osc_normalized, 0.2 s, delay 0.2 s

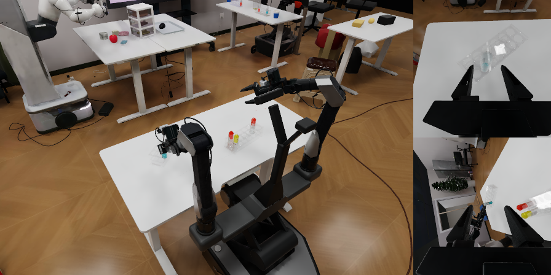R 334 -133 293, 71 56 -42, -31 -29 -91, 63. L 398 309 124, 81 -6 -58, -6 -100 0, 56. Camera -539 693 995, 64 -43 -64, -56 -83 0

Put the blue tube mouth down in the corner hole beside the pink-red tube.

[0.000, 0.000, 0.000, 0.000, 0.000, 0.000, -0.36, 0.055, -0.002, -0.044, 0.000, 0.000, 0.000, -0.19]
